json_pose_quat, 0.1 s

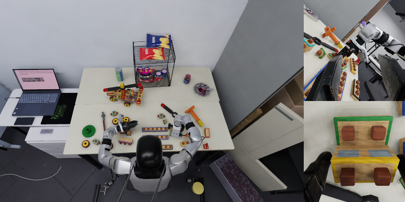R 302 -186 35, 0 0 -100, 25 97 0, 76. L 302 92 150, 26 -95 18, -69 -5 72, 45. Camera -157 8 1169, 53 -2 -85, -1 -100 2
{"right": {"position": [0.302, -0.186, 0.035], "rotation": [0.000, 0.125, 0.992, 0.001], "gripper": 0.076}, "left": {"position": [0.302, 0.092, 0.150], "rotation": [0.672, 0.620, -0.152, 0.374], "gripper": 0.045}}

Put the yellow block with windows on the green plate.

{"right": {"position": [0.301, -0.187, 0.031], "rotation": [-0.001, 0.124, 0.992, 0.001], "gripper": 0.078}, "left": {"position": [0.301, 0.092, 0.150]}}
